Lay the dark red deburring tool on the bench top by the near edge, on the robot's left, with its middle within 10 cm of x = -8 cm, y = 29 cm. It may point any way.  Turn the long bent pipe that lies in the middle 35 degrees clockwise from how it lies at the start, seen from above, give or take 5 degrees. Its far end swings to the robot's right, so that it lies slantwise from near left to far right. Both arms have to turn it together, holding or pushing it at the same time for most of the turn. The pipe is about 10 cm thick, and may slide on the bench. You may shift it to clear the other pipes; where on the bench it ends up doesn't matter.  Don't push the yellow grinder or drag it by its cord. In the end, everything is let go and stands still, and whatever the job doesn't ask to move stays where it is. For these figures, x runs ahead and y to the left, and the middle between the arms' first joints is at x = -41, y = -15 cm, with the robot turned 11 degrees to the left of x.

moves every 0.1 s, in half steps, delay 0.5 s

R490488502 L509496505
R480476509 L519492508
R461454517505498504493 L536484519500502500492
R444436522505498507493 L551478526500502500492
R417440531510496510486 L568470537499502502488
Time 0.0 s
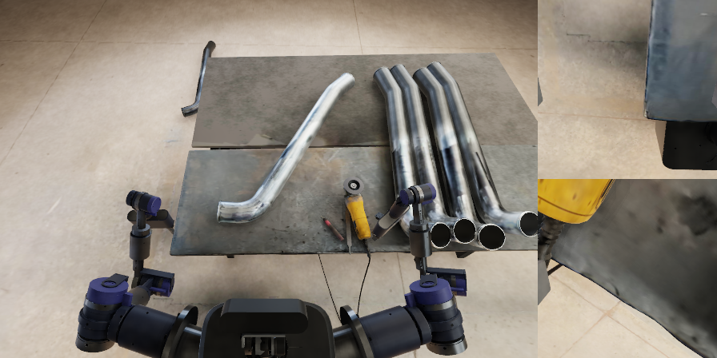C558 R611816374502600499578499562090e635793317 L369814381499600501600501499090e365800325

R395452539514494514487e449486554 L580464544497502500490
R379474542516492518482e448498533 L588460547498502499486
R374488545518490522485 L591460550500504500489
R368496546520490523480 L594470549499504502485
R368496543520490523484 L594480549497502500488
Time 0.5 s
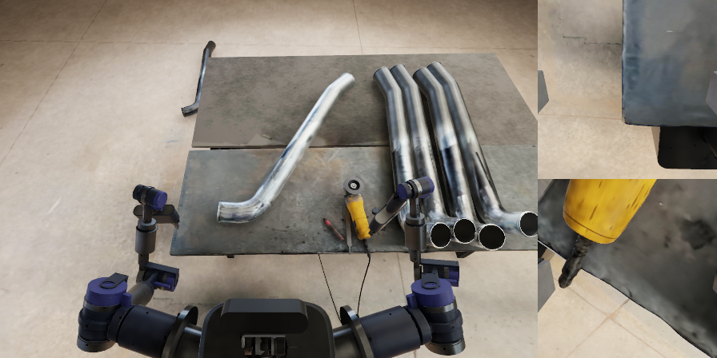C558 R603805377499600502578500563081e630792324 L378811386500600501600500498080e370798331

R368496543520490523481 L595492551498502499484e545462536
R370496544521492522485 L597498552500504500487e542462531
R369496541521492522485 L595500551499504502484
R368498543520490523488 L597500552498504499487
R368498543521490525487 L597502552498504499483
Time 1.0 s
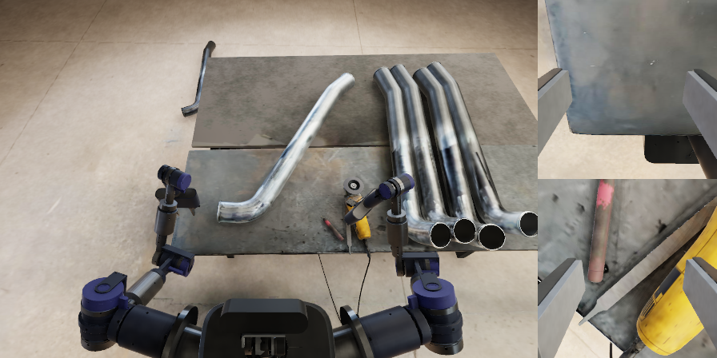C558 R568800389478596519572503570049e613794330 L403802399499600497600501496055e387787345

R369500541521490525490 L597502552499502502487
R369500541521490525489 L595500551499502502485
R371500543521490525491 L594498549500504500488
R384500536518490519493 L580498541500502500492e532440528
R397500530516492518500 L565498534500502500495e523442526
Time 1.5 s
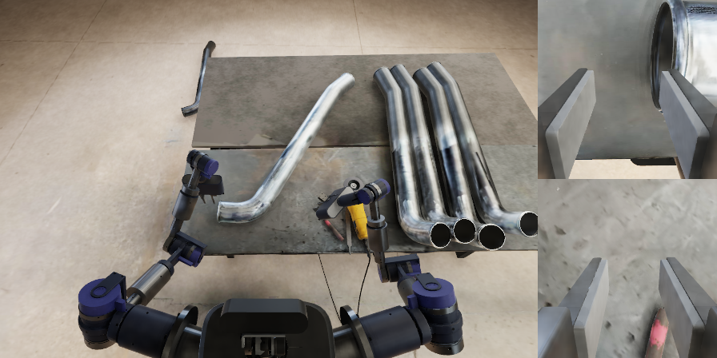C558 R534799401456583534565503576021e599798325 L427803413500600495600500493025e400776354

R427498521512494514494 L544498522500502500493
R453500514507496508500 L529500515500502500495
R475500508 L515500507
R490500502 L504498501
R496500502
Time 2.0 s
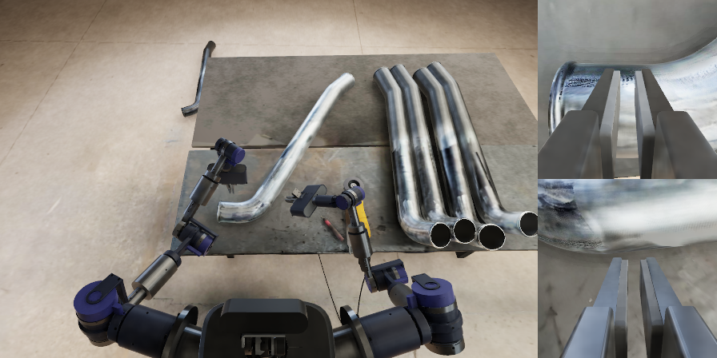C558 R504799412438565544558500581004e588802319 L449803425500600494600499491005e411762360

R496500502
hold
hold
hold
hold
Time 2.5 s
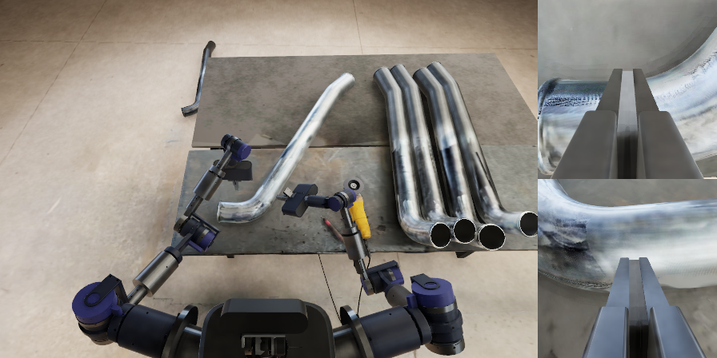C558 R499799413435562544557500582000e585802317 L452803427500600494600499491000e413757362

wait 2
R500510500 L502508501
R500520500 L500514503
R503542500497500497500 L500528503
R504562498495500496500 L499542504
R504578498495500493500 L500556503
R506588499495500493500 L499566502
R497586503497500495500 L499566492e482526491
R489582507 L498560483e479530488
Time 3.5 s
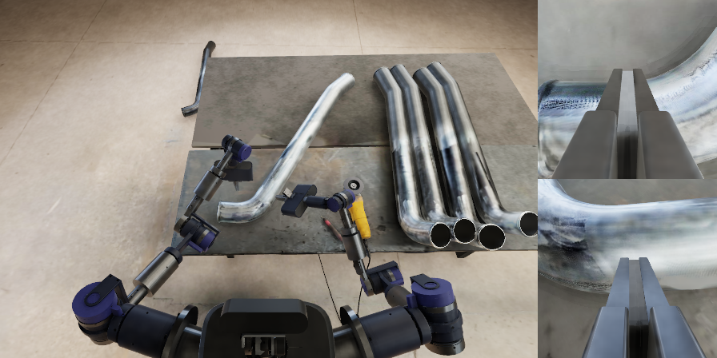C558 R498802413435562544556500583000e585803316 L453805427500600494600499491000e413758362

R487560510 L495544483
R488544506 L497532488
R487522507 L499518489
R485506509 L498506486
R485500509 L498500486
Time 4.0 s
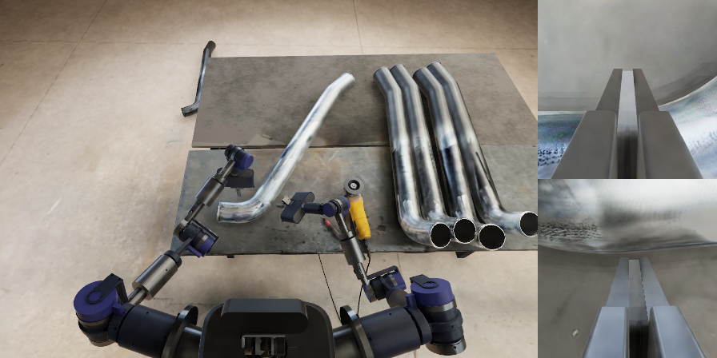C558 R498822414438566542556500583000e587805311 L453820427500600494600499490000e411763360

R487498507 L498500486e484506500
R487498500 L492500491e479506504
R487498494 L486500492
R482498491 L480500489
R477498487500502500500 L477500487
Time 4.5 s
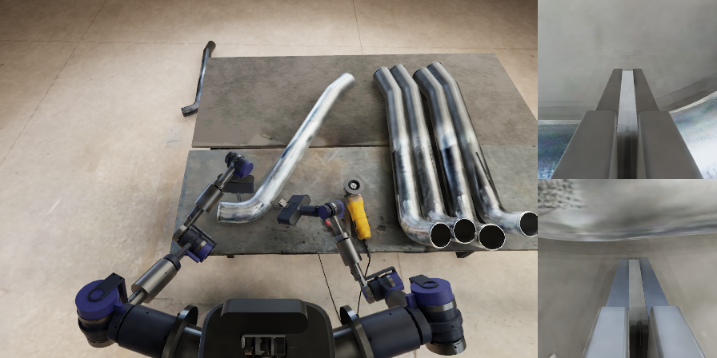C558 R494830416438567542556500583000e585805310 L453825424501600495600499490000e408769357

R471498485 L471500485
R467496484 L467500484
R462496480500502500500 L462500480499502502500
R460496476 L458500479e459520493
R458496476 L456498478500502500500e458520492
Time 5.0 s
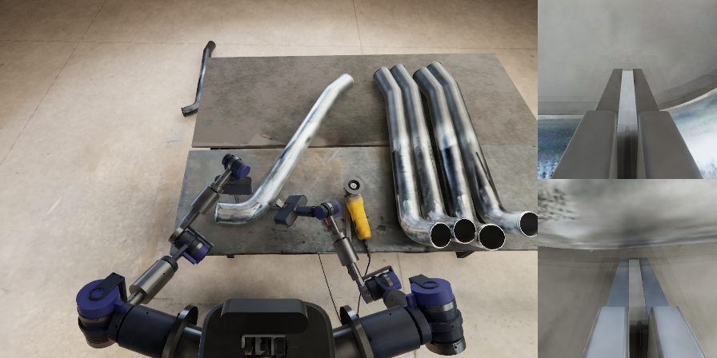C558 R491831415439567542557500582000e582805310 L450825422500600495600499491000e404771356

R458494476499502502500 L458498479
R456494475 L458500479499502502500
R456494475 L456500478
R456492478502502501500 L456498478498502499500
R456494478 L458498479
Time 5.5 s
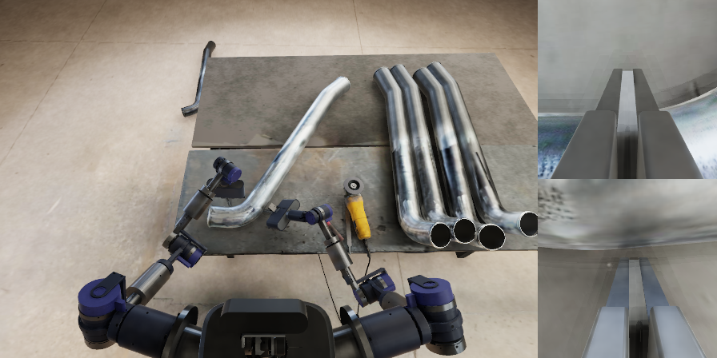C558 R482831409440568543558499582000e576805307 L440824417500600495599500490000e396777353

R459494477e490498502 L459498480500502500500
R461494479500502500500e495496509 L461500482
R473494486 L473500486
R481496492 L482500491
R490496497 L500498510503502497500
